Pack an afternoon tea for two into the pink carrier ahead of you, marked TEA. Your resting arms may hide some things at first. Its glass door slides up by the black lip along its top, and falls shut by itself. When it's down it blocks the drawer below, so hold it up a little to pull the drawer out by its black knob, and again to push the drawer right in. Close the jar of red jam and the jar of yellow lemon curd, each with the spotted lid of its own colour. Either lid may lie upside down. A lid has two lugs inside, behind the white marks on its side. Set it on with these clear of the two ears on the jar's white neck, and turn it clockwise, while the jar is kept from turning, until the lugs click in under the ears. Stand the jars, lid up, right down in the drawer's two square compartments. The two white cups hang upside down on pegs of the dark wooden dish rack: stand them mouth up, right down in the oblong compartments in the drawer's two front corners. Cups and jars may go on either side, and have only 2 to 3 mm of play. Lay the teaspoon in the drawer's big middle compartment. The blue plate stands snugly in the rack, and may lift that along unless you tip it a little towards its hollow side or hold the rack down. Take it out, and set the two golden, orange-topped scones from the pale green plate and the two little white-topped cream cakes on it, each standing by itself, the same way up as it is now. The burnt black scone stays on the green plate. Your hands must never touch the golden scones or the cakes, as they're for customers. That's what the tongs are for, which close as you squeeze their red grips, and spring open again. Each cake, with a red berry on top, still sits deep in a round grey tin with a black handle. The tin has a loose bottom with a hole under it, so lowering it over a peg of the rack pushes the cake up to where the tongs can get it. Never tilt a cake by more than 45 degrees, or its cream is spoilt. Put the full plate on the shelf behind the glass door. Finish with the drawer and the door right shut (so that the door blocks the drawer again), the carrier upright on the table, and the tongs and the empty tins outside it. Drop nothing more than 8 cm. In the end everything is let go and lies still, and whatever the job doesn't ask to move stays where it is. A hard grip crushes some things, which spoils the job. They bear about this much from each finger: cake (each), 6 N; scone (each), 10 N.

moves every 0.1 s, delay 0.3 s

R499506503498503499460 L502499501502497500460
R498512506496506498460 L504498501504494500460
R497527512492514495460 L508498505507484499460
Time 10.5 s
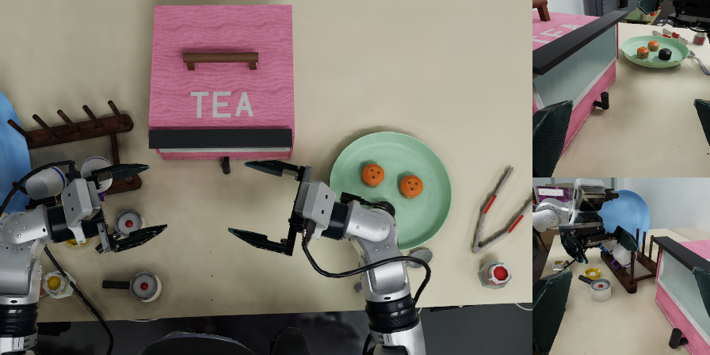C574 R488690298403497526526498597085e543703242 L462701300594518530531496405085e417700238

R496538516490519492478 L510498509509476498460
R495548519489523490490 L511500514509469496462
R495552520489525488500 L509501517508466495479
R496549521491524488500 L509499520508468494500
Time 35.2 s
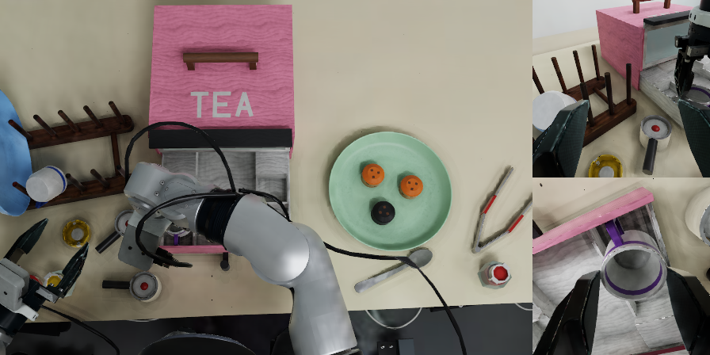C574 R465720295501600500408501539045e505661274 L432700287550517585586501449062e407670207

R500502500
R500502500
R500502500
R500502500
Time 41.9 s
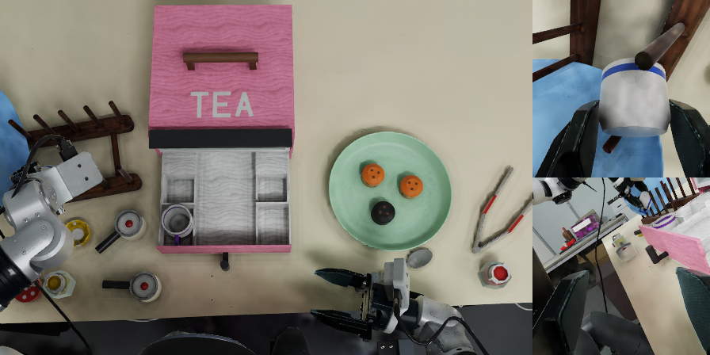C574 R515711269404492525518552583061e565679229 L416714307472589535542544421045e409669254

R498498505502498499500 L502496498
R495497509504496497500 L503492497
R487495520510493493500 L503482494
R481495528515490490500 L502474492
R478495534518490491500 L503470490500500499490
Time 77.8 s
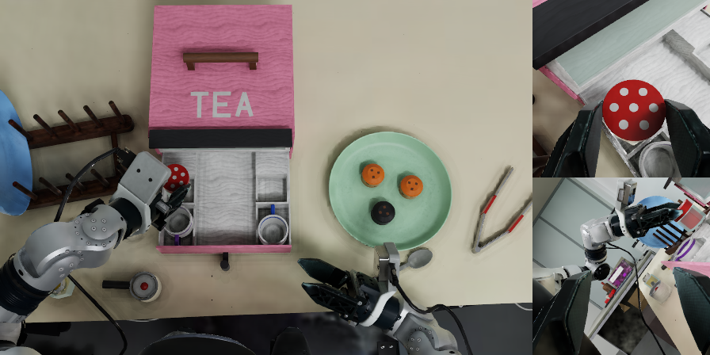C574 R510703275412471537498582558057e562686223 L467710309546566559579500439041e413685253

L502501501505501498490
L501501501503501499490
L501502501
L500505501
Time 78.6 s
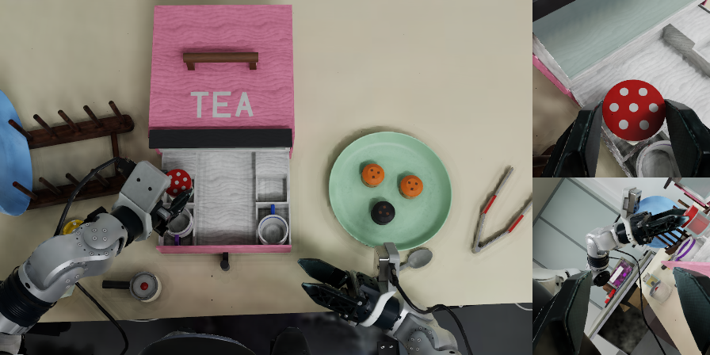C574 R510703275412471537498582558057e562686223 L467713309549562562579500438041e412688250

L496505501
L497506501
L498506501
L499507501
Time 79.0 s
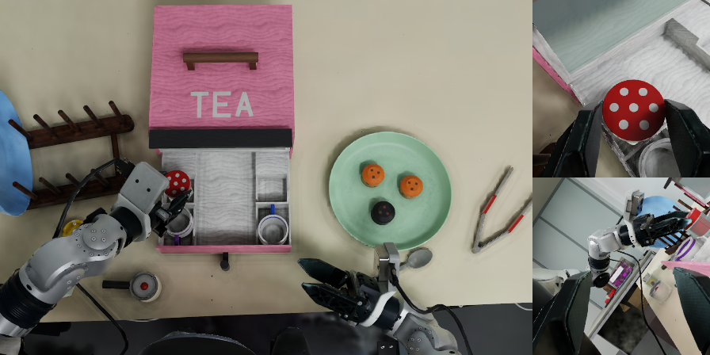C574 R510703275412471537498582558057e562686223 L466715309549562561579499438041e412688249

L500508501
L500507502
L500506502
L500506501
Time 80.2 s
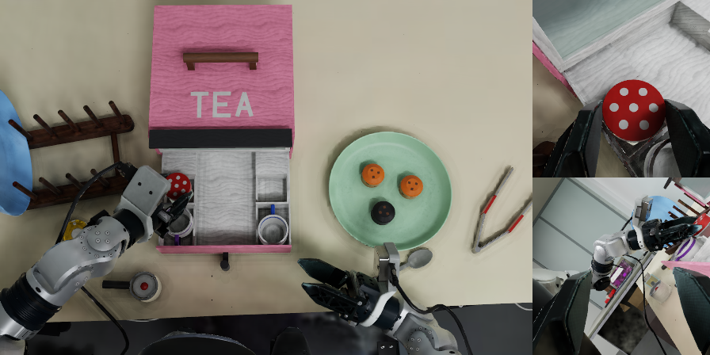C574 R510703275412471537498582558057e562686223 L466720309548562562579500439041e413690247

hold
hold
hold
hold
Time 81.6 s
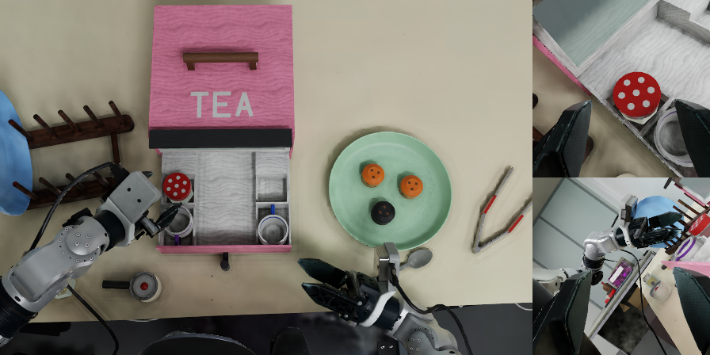C574 R510703275412471537498582558057e562686223 L461713305552565556565513425057e408681245

L475503488506531523500
L473506488505531524500
L472507489504530525500
L470508489504529526500
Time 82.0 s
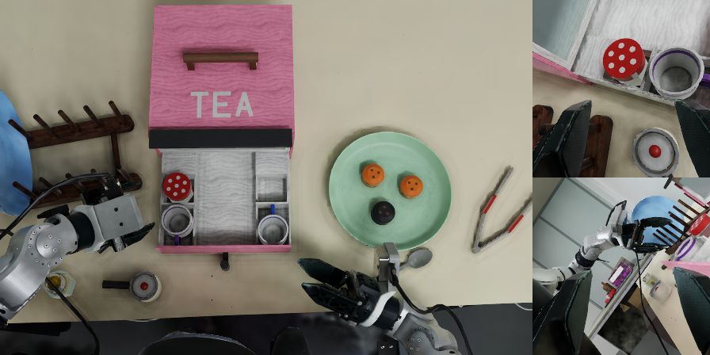C574 R510703275412471537498582558057e562686223 L454713299554573541526532409058e404670241

L470507490504529526500
L470507490503529526500
L470507492502529526500
L469508492502529527500
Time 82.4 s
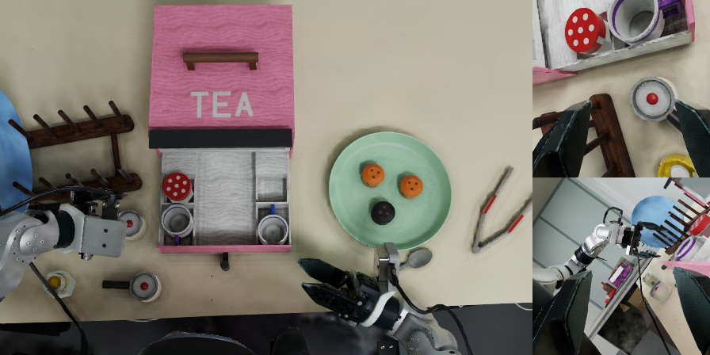C574 R510703275412471537498582558057e562686223 L446715295544585527480539410058e404666240

L469509493501528527500
L469509493500528528500
L471508495499526526500
L471508496499525526500
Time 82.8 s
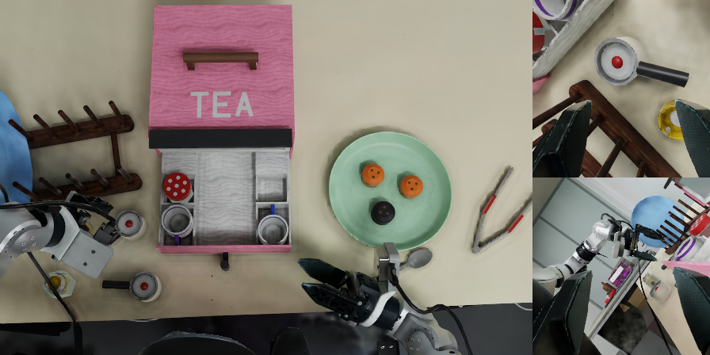C574 R510703275412471537498582558057e562686223 L437718292525595519438531428058e404666242

L476507497499519520500
L481505498499513515500
L488502499499506508500
L493500500499502504500
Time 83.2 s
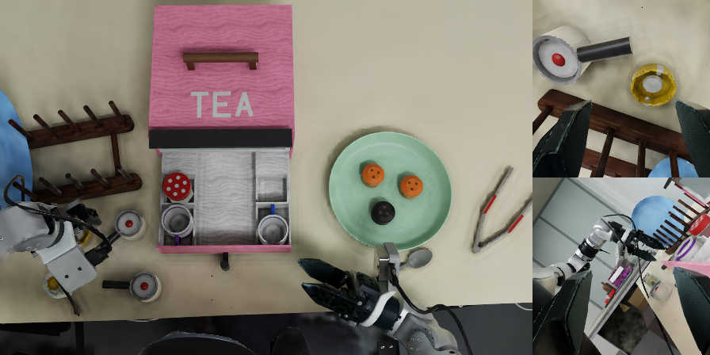C574 R510703275412471537498582558057e562686223 L429720291505599516414512451058e405667244

L496499501
L497499501
L497499501
L497499501
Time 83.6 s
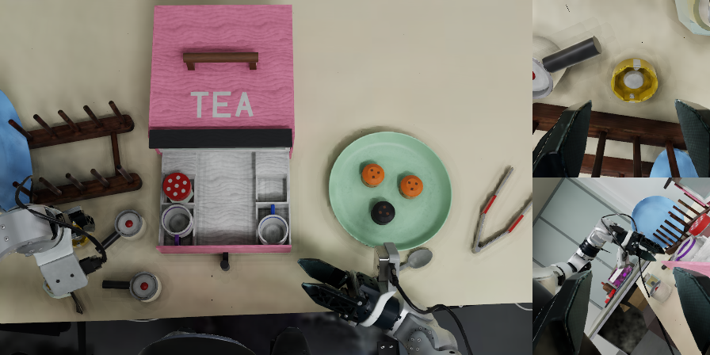C574 R510703275412471537498582558057e562686223 L425721291494599516407501463058e406668245

L497499501
L498499501
hold
hold
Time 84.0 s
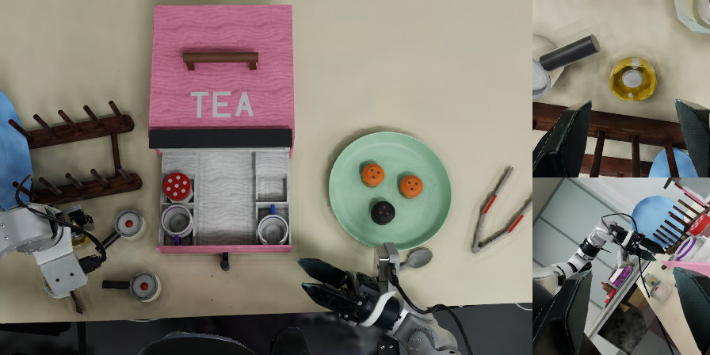C574 R510703275412471537498582558057e562686223 L425721291494599516407500463058e406668246

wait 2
L500505500500499500500
L500510501
L499517503501498500500
L499522504501497500500
L498521503
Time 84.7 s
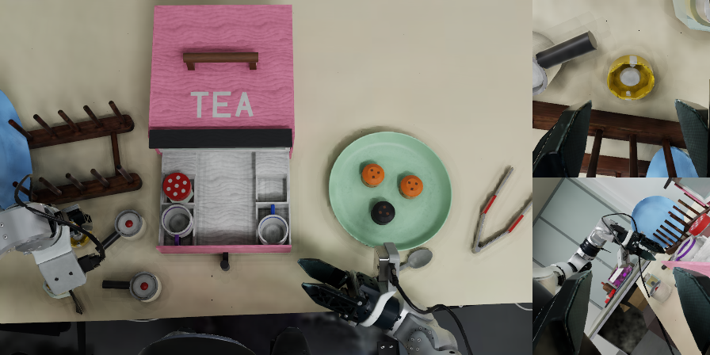C574 R510703275412471537498582558057e562686223 L425722291493599516408500462058e406669246

L498518503
L498512502
L499508501
L499504500500499500495
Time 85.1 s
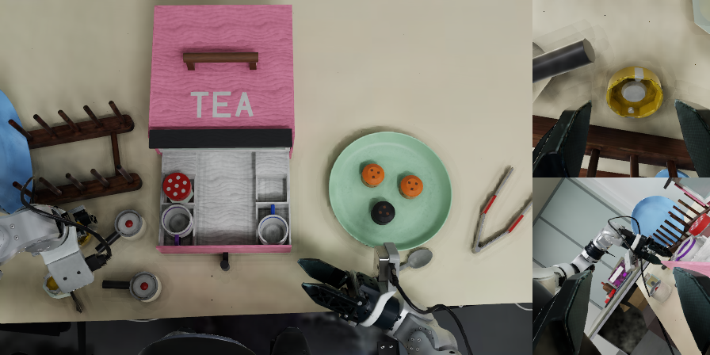C574 R510703275412471537498582558057e562686223 L425728292493599516409500459058e406672246

L500503500500499500495
hold
hold
hold
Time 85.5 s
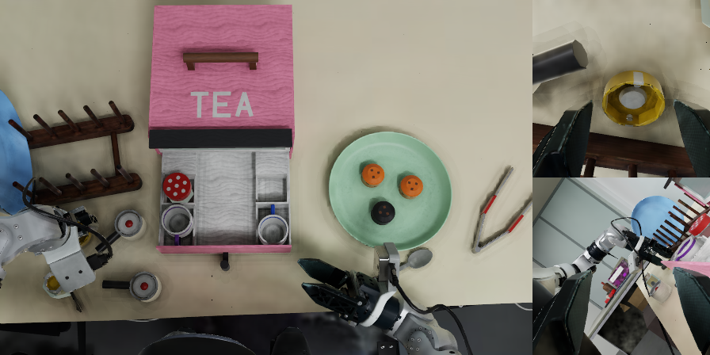C574 R510703275412471537498582558057e562686223 L424731293493598516409500459055e406673247

hold
L500500500500500500460
L500500500500500500460
L500500500500500500461
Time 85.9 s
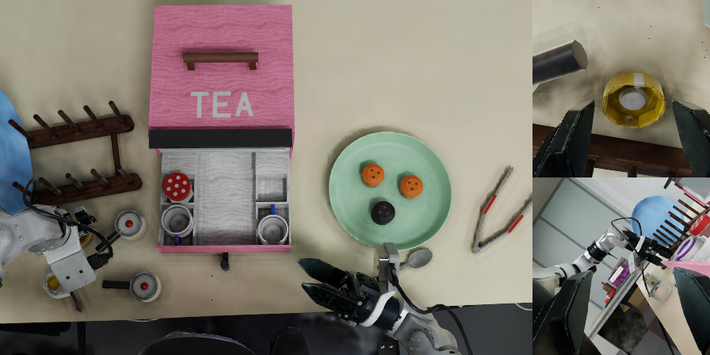C574 R510703275412471537498582558057e562686223 L424731293493598516409500458053e406673247

L500500500500500500461
L500500500500500500461
hold
hold
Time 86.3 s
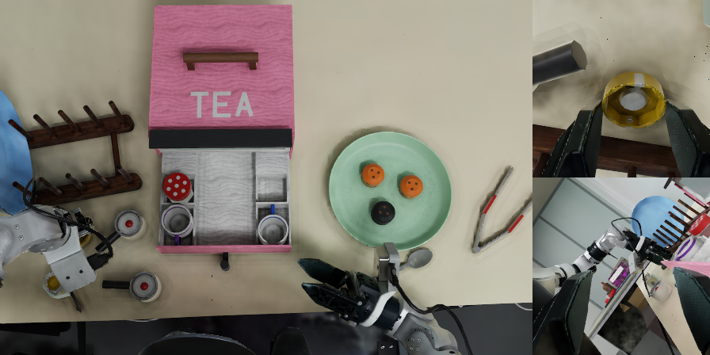C574 R510703275412471537498582558057e562687223 L424731293493598516409500458041e406673247

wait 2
R492499500500504502500 L500496500
R484497500501509504500 L500491500
R470491500501518507500 L507481501501499496490
R461486500502524509500 L516474502501498492490
R466485500501521508500 L532471505501495482490
R475487500501517505500 L545471507501492474490
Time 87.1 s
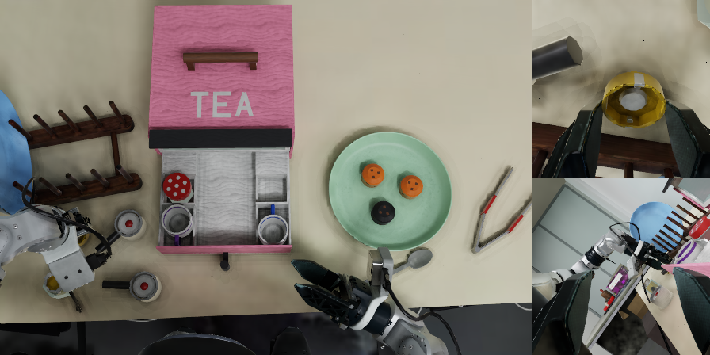C574 R508703274414470541499582557057e561688221 L423730293492598516409499458041e406673247

R486493499500508501500 L555473505499491467490
R492496498501503501500 L561473503498491463490
R496498498e496502496 L563474500497492460490
R497499498 L561475497495493460490
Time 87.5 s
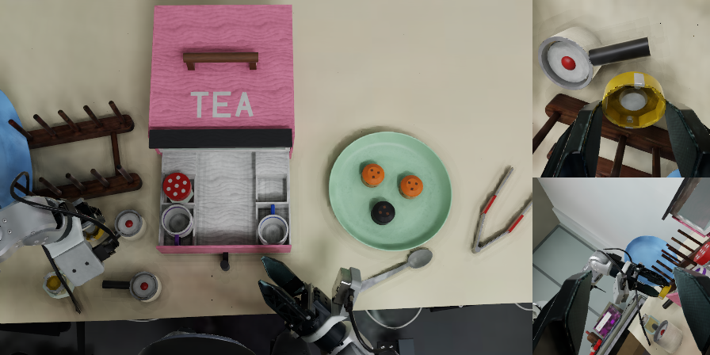C574 R496699275432462562507582557057e553696212 L434721294511598516414518451041e406671247

R498499498 L558475494494495460490
R498499498 L556474492493496460490
R498499498 L553473489492496460490
R498499498 L551473487491497460490e505527495
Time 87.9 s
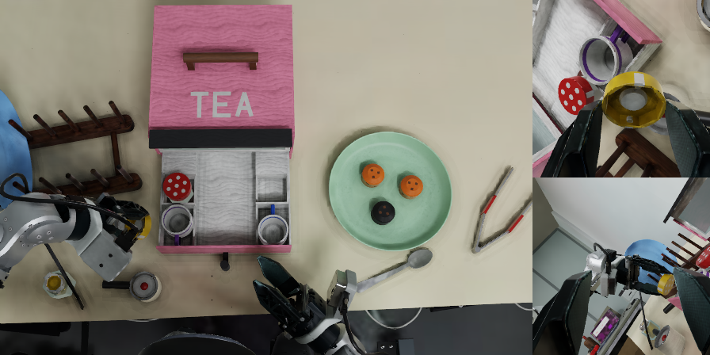C574 R496699275433462563508581558057e551697210 L454715292551585513435548441041e406674247

R498500499 L547472485490497461490e507529493
L544470484490497461490
L539469483491497464490
L537469482490497464490
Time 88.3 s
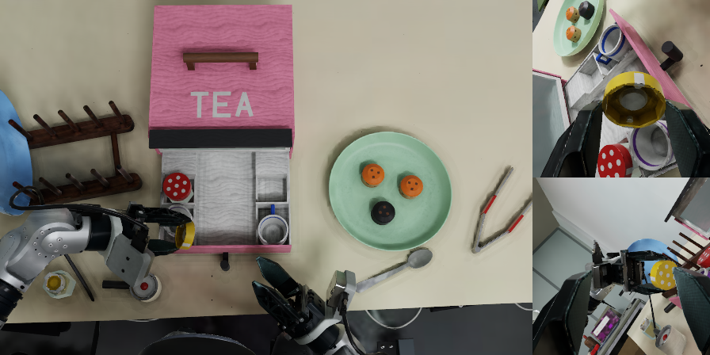C574 R495698275433461563507581558057e551697210 L472708287584554507465562430041e408681245

L527475485492499472490
L519480488494500480490
L510487492497500489490
L506491493499501494490
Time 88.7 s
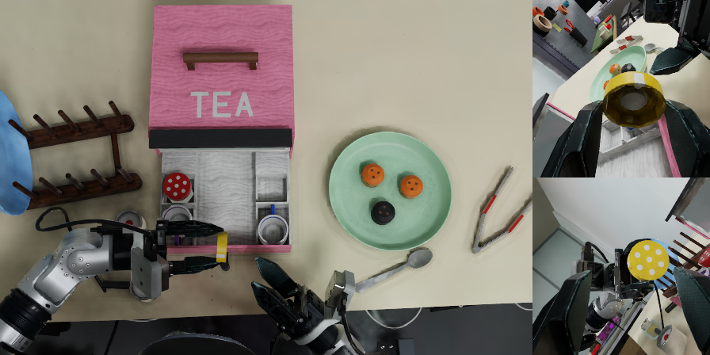C574 R495698275433461563507581558057e551698210 L486700282598517507496560420041e411691242

L503494496500501497490
L503495496500502497490
L503495496500502497490
L503496496
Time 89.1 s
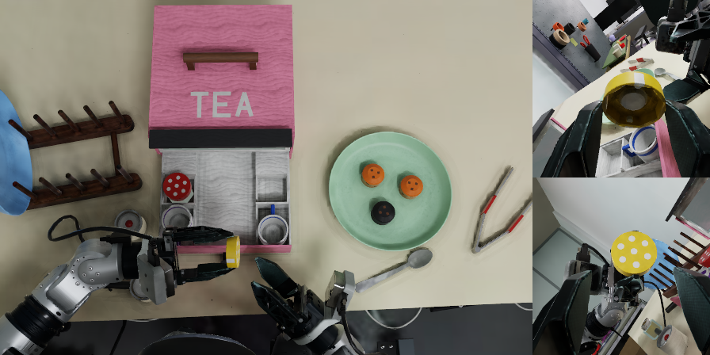C574 R495698275433461563507581558057e551698210 L489697280599506508504557418041e413694241

L501497497
L501497498
L501498499
hold
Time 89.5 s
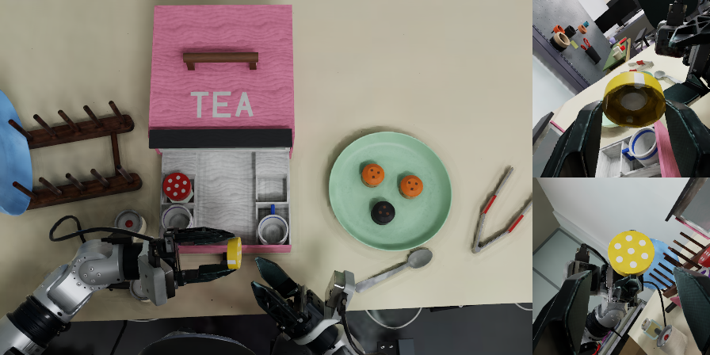C574 R495698275433461563507581558057e551698210 L489696279600504508504557418041e413695241

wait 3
R497497503
R493495506
R488491509
R485489510501500500500
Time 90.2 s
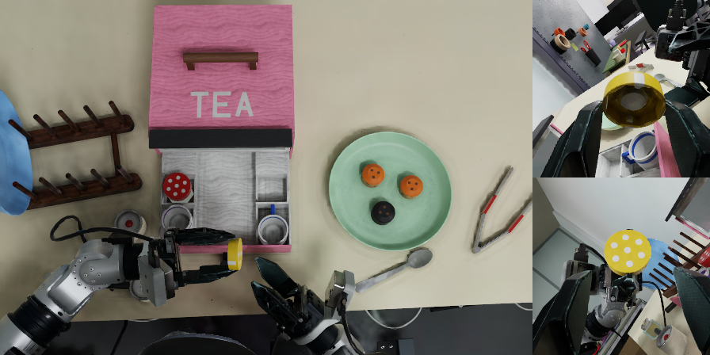C574 R495698275433461563507581558057e551698210 L489696279600503507504557418041e413695241

R486490510
R488492508501501499500
R492494505
R495496502
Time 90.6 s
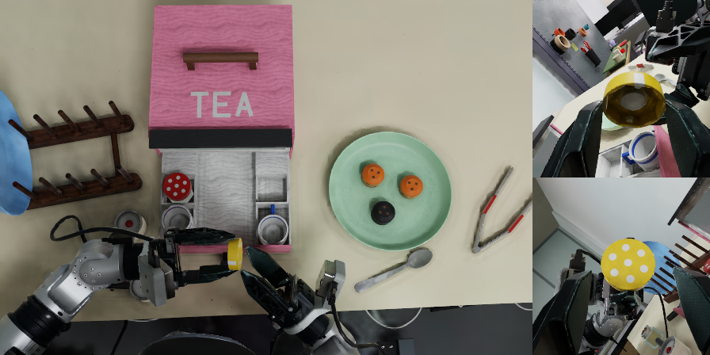C574 R491696279433461563507581558057e549700213 L489696279600503507504557418041e413695241

R498497501500500500460
R499497500501499500460
R499498500500499500460
R500499500500500500460
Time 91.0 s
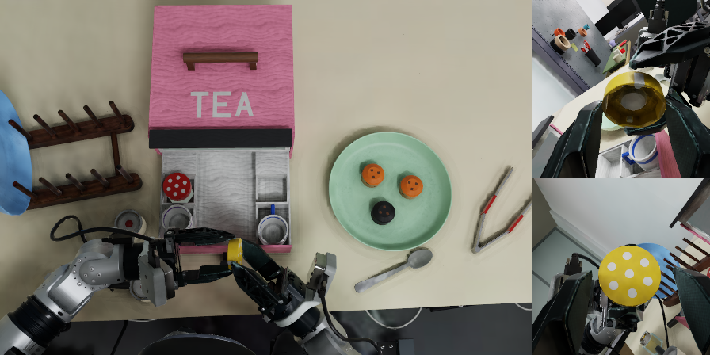C574 R488694281433462563509581558050e548702215 L489696279600503507504557418041e413695241

R500499500500500500460
R500499500500500500460
hold
hold
